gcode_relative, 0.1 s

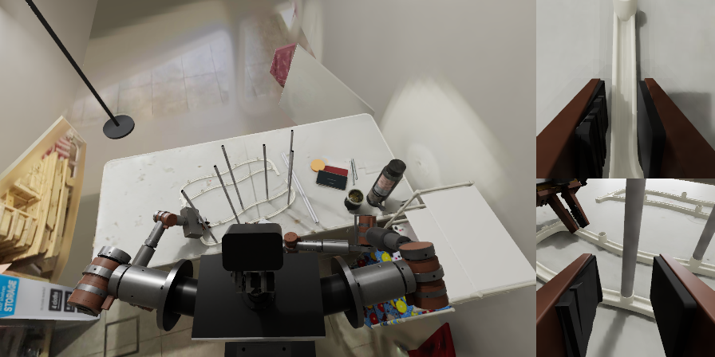R 353 101 81, 54 77 -36, 82 -58 -1, 27. L 389 308 23, 18 -54 -83, -95 -30 -1, 15. Camera -151 -38 1366, 52 2 -85, -1 -100 -3

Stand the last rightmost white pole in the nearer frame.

T1 G91 G1 X9.3 Y-12.3 Z1.5 A-1.5 B0.1 C-1.4 S26.8
T2 G91 G1 X0.0 Y0.0 Z0.0 A0.0 B0.0 C0.0 S8.0
